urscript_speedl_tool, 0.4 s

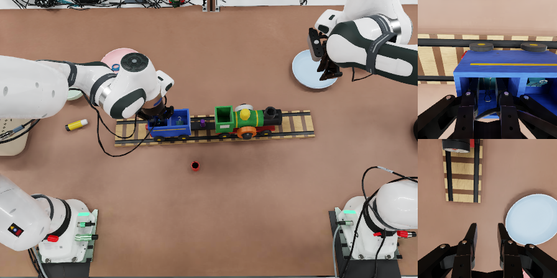R 373 792 542, 1 100 0, -11 0 99, 31. L -196 936 435, 0 100 -1, 100 0 7, 26. Camera 1035, -1 93 36, 100 1 0

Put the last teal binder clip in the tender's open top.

speedl(in_tool([0.000, 0.000, 0.000, 0.00, 0.00, 0.00]), a=5) # right
rq_move(165) # right
speedl(in_tool([0.000, 0.001, -0.001, 0.00, 0.00, 0.00]), a=5) # left
rq_move(243) # left
